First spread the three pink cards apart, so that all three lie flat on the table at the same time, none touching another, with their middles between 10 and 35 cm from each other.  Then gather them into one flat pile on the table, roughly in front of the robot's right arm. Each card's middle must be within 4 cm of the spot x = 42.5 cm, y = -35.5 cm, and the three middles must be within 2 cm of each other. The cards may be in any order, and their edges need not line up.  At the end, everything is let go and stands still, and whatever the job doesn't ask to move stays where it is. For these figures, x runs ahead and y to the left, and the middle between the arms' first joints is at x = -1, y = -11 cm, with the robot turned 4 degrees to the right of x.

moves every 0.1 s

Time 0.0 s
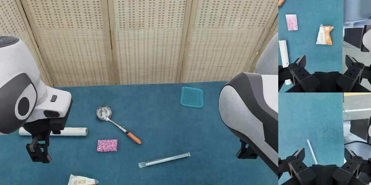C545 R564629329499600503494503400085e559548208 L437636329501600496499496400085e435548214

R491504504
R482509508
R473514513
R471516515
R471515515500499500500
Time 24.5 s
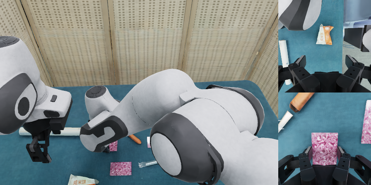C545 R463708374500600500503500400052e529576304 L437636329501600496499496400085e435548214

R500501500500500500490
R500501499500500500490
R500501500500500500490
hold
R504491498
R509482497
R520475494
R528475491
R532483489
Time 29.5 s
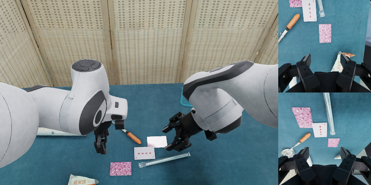C545 R522676360435576498503500400068e565546276 L468662349501600498501498400064e440540251

R503487500500500515500 L522522514
R503487501500499515500 L522523514501499501500
R503487501500500515500 L522523514
R504487500500500516500 L521524514
R505487501500500516500 L521524514
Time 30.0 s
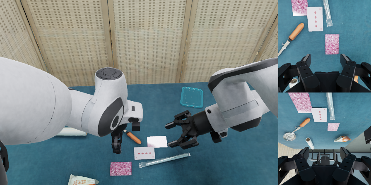C545 R524668360415553498503500400068e571548278 L480675356500600499502499400064e444543269

R503486501500500516500 L520525514
R503487501500500515500 L520525513501499500500
R504487500500499515500 L518527512
R505487500500499515500 L517527511
R505488501499500515500 L515526510
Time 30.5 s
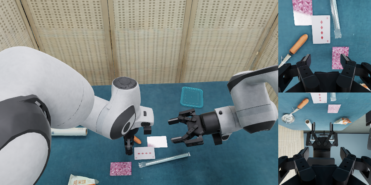C545 R525660360404527497503500400068e579552283 L489689362501600499503499400064e447549284

R504490500499500513500 L511523509
R502493500500500509500 L507517506501499501500
R502494501500500507500 L505513505
R502494500500500507500 L504511504
R502495500499499507500 L503512503
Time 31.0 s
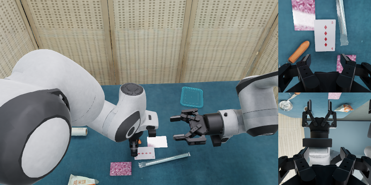C545 R526656360401511497503500400068e584555286 L493697364500600500504500400064e450554292

R502498501499500505500 L502510503
R501498500500499504500 L502507502
R501497500500500504500 L502506502
R502497500499500505500 L500508501
R503499500499500504500 L500508501
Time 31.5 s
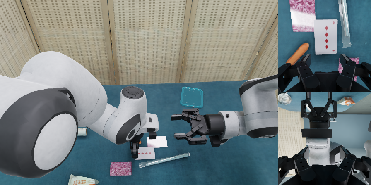C545 R527654360400503497503500400068e587557288 L493701364500600500504500400064e451556295

R502499500 L501505501
R501499500500499502500 L501503501
L500502502
L500502501
R501502500
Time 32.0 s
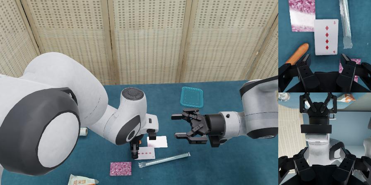C545 R527653360400500497503501400068e588558288 L493702365500600500504500400064e452556295

R501502500
hold
hold
hold
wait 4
L502504500
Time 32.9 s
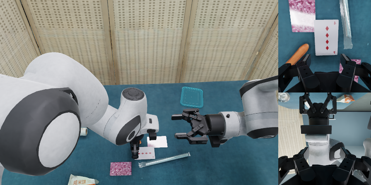C545 R527653360400500496504500400068e588559289 L493702365500600500504500400064e452557296

L505507499500499500500
L506510499
L505509499
L502504500
L500504500
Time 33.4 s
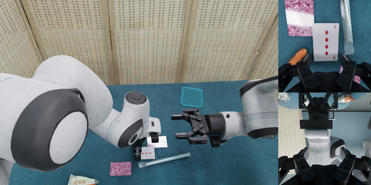C545 R527653360400500496504500400068e588559289 L495706364500600500505500400064e454559298

L500505500
L500505500
L500504500
L500503500
L500504500
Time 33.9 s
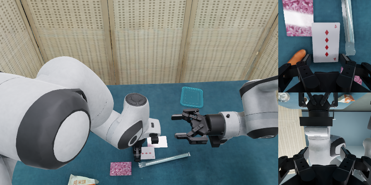C545 R527653360400500496504500400068e588559289 L495708364500600500505500400064e454560299

L500504500
L500502501
L500501500
L500502500
L500503500
L500503500
L500502500
L500502500
L500502500
L500502500
L500502500
L500502500
L500502500
L500502500
L500502500
L500502500
L500502500
L500502500
L500500500
L500498500
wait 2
L500499500500499500490
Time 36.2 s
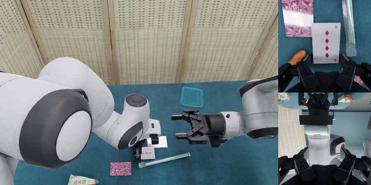C545 R527653360400500496504500400068e588559289 L496709364500600500505500400063e454560300

L500499499500499500490
L500499499500500500481
L499501500500500499489
L499501500500500499490
L499501500500500500490
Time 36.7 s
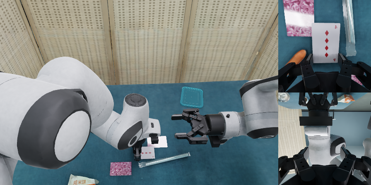C545 R527653360400500496504500400068e588559289 L495708364500600500505500400053e454560299

L500501499500500500490
hold
L500495499
L500490499
L501482499500500496490
L502476500500500492490
L502475500500500485490
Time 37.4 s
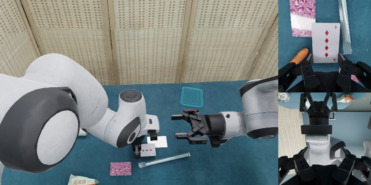C545 R527653360400500496504500400068e588559289 L496702364508600501506500400053e450557296

L503475499500500481490
L505475498500501479490
L506474497500501480490
L510473498500501480490
L510474498501501479490
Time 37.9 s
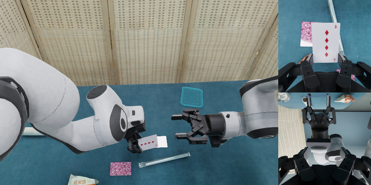C545 R527653360400500496504500400068e588559289 L499689364541591502505499400053e434553293

L510476497501500479490
L511477497500500479490
L513478497500501480490
L514477499501501480490
L514479498501500480490
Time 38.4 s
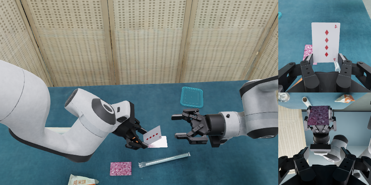C545 R527653360400500496504500400068e588559289 L505678363571571502505499400053e415557293

L514480497501500479490
L514481497501500480490
L514481498501500480490
L515483497501500480490
L515483497501500480490
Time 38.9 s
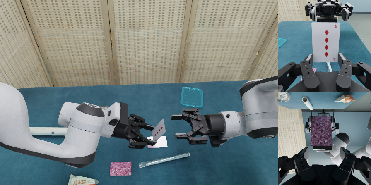C545 R527653360400500496504500400068e588559289 L513669361591541503504498400053e394572298

L514485498501500480490e470538510
L515486499501500481490
L515488499501500481490
L514490499501500480490
L510493500501500485490
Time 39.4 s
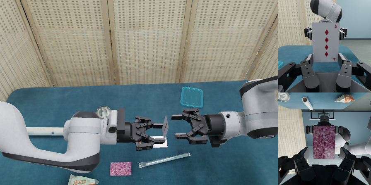C545 R527653360400500496504500400068e588559289 L520663360600507503503499400053e382592302

L506496501501499491490
L506494500501500495490
L505495500500500497490
L503498502
L503498501
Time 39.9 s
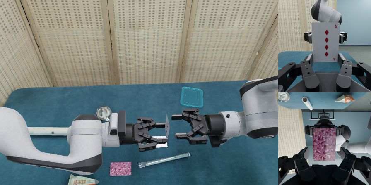C545 R527653360400500496504500400068e588559289 L522662360600500504504499400053e380599304

L503497501
L502498501
hold
hold
hold
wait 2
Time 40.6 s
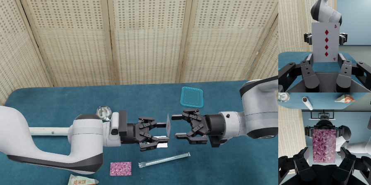C545 R527653360400500496504500400068e588559289 L523661360600500504504499400053e380599304

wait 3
R497501500
R494502501
R494502501
R494502502
R494502502
R494502502
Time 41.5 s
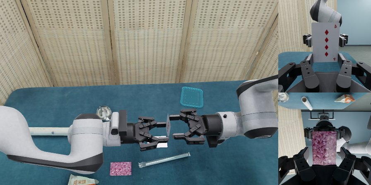C545 R525654360400500496504500400068e588559289 L523661360600500504504499400053e380598304

R494502501
R495501501
R496500500
R496500500
R498500501
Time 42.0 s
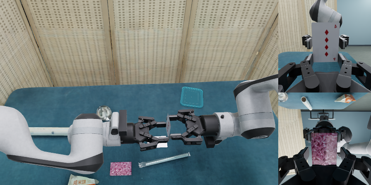C545 R523654360400500496504500400068e587559290 L523661360600500504504499400053e380598304

hold
hold
hold
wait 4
R500500500500500500494
R500500499500500500494
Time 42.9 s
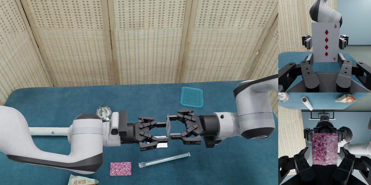C545 R523654360400500496504500400064e587559290 L523661360600500504504499400053e380598304

R500500499500500500492
hold
R500500500500500500492
R500500500500500500495
R500499500500500500486
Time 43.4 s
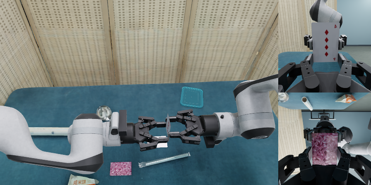C545 R523654360400500497503500400053e587559290 L523661360600500504504499400053e380598304

R500499500500500500490
R500499500500500500490
R500499500500500500490
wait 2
L500501500500500500533
L500501500500500500533
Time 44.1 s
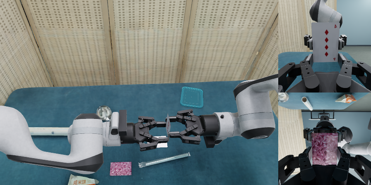C545 R523654360400500496504500400052e587559289 L523661360600500504504499400058e380598304

L500501500500500500531
L500500500501500500522
R504503499500500496490 L493499500501500500514
R508504497500500492490 L487499500500500500505
R513506494500500485490 L478498498500500503500
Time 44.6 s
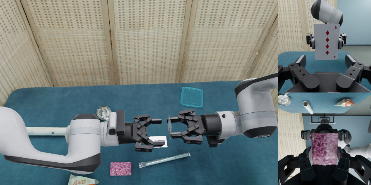C545 R524655360400505497503500400052e586557288 L521661360600501504504499400085e379598303

R515507493500500482490 L474498496500501507500
R517511493500500480490 L472495494500501513500
R517514493499499481490 L470493493500501516500
R519519493499500480490 L468491489499500518500
R519520492500500480490 L467491487499500517500
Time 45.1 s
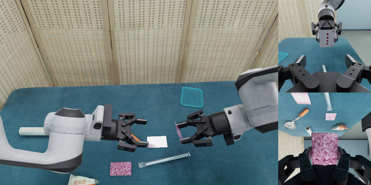C545 R534662357409542498503500400052e576549278 L505659357596526504504500400085e383573287

R520521492500500480490 L467488486500500517500
R519522492500499481490 L467487486500501517500
R512515496500499489490 L480492490499501510500
R511516495500499489490 L480492489499501510500
R516520495500500484490 L475491489500500513500
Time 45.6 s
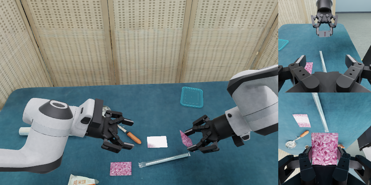C545 R543671355424565498503500400052e571546273 L492655352588548504504500400085e394555269

R512516496500500487490 L477492490499500512500
R508514495499500488490 L478491487499500511500
R514520496500500485490 L476490488500500513500
R512517496500499487490 L478491490500500511500
R506516495500499488490 L478491489499500510500
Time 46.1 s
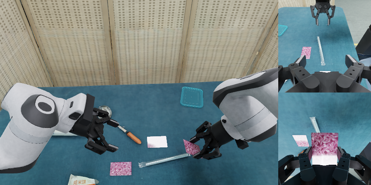C545 R548680352441581498503500400052e568545272 L481650347576565503504500400085e401548249

R512519498500500484490 L476491488499500513500
R510517497500500487490 L479492490500500512500
R504516496499499488490 L477490488500500511500
R511517499500500485490 L474492488499500514500
R510516498500500487490 L480491490499500512500
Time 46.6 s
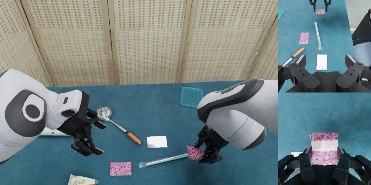C545 R553689351463593499503500400052e566545273 L469646342560580502504500400085e404548236

R504517497500500488490 L477490490500500510500
R510517500500500484490 L474494489500500514500
R508515499500499487490 L479493490500500512500
R502516498499499488490 L478490490499500511500e495508481
R508515501500500485490 L475494490499500514500e491509484
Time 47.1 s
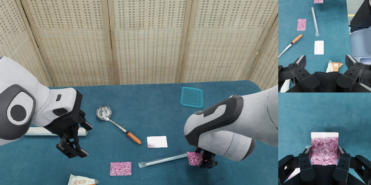C545 R557696350485599500504500400052e565546276 L458642337542591501503500400085e405549225

R507520500500500483490 L468490489500499518500
R501520499500500487490 L469488489500499517500
R505510501500500494490 L481496493499500511500e492507492
R505507503 L485496495499500511500e484508498
R501509501 L484495494500500512500
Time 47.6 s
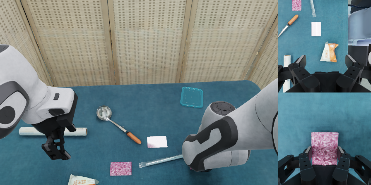C545 R558702350500600500503500400052e564549282 L447639333519598500504500400085e402553220

R500510501 L483495494500500511500
R500508502 L486496496500500508500e491506497
R500505502 L487499497500500507500e484508502
R500505501 L490497497500499507500
R500505501 L492497497500499505500
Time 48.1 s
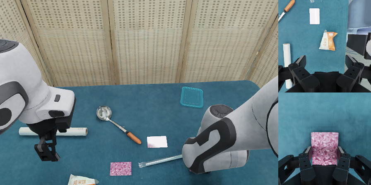C545 R558705350499600500503500400052e564551285 L441637331506600500504500400085e398556219

R501504502 L492499498500500504500e493504501
R500504502 L492499498500500504500e489506502
R500505501 L492499498500500504500
R500504501 L494499499
R501503501 L495499499
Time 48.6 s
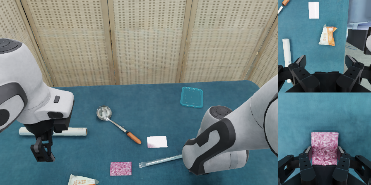C545 R558706350499600500503500400052e564551286 L438636331500600500504500400085e396557219

R500503501 L495499498
R500503501 L496499498e492505500
R500502501 L497499499e492505501
hold
hold
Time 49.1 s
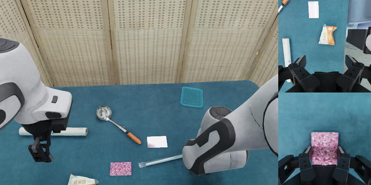C545 R558707350499600500503500400052e564552286 L437636330500600500504500400085e394558218

hold
hold
hold
hold
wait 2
R500500500500500500516
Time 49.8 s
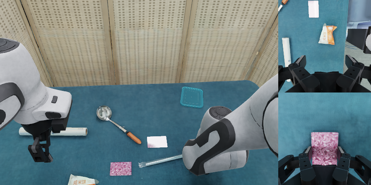C545 R558707350500600500504500400052e564551286 L437636330500600500504500400085e394558218

R499500500500500500516
R496491500500500500516
R492481500500500500507
R482475499
R474476498
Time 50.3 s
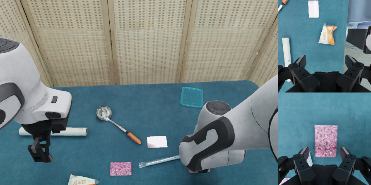C545 R553700350500600500504500400068e562549281 L437636330500600500504500400085e394558218

R468484497
R468488498
R469490498
R468491499
R467493499
